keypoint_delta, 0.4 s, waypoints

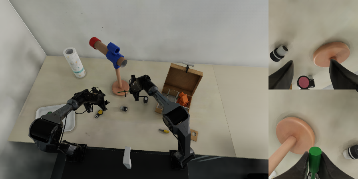R -11 889 482, -29 92 26, 16 31 -94, 15. L -178 900 421, 36 87 34, -50 -13 85, 51. Camera 1021, 1 88 48, 100 -1 0

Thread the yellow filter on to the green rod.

R500500500502504487497495514 L471535470475511492503500500
